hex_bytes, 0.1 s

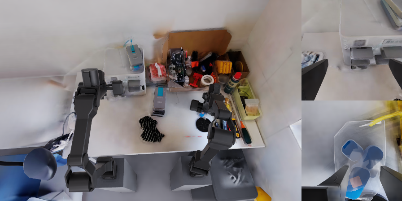R 305 926 449, 7 97 24, 96 0 -29, 35. L -226 663 468, 0 64 77, 100 -2 1, 85. Camera 940, -1 87 50, 100 2 0

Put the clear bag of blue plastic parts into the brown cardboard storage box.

8027FA8078088017F5FFF800800800800800800011
